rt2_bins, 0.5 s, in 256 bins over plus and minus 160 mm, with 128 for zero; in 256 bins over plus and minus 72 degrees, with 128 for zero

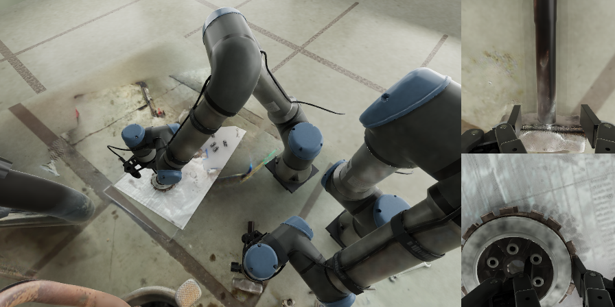R 455 -527 27, -1 1 -100, 14 -99 -1, 39. L 384 24 62, 0 0 -100, -73 68 0, 60. Camera 472 21 941, -32 -41 -86, -79 61 0

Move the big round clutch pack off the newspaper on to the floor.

0 128 128 134 128 128 128 254 128 128 128 128 128 128 79
